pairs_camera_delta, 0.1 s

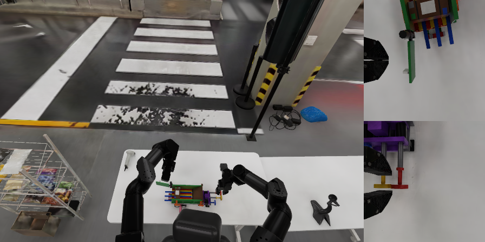R 281 515 1328, -3 69 73, 100 3 1, 25. L -112 377 1304, -21 65 73, -96 -28 -2, 0. Camera 1398, 3 -69 -72

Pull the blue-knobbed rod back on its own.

R: position x=-27 y=+22 z=-22 rotation rx=-0.2 ry=-0.8 rz=+0.1 grip=-1 | L: position x=+0 y=+0 z=+0 rotation rx=+0.0 ry=-0.1 rz=+0.0
